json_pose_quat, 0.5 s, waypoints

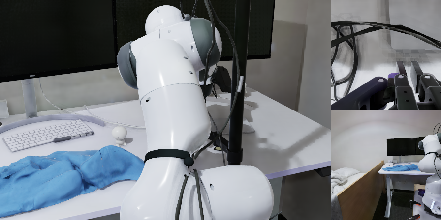R 772 -104 28, 27 2 -96, -96 -2 -27, 12. Camera -534 81 567, 93 -5 -36, -5 -100 0
{"arm": {"position": [0.772, -0.104, 0.028], "rotation": [0.102, -0.709, 0.692, -0.087], "gripper": 0.012}}

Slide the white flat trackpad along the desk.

{"arm": {"position": [0.775, -0.117, 0.062], "rotation": [0.154, -0.574, 0.802, -0.065], "gripper": 0.066}}
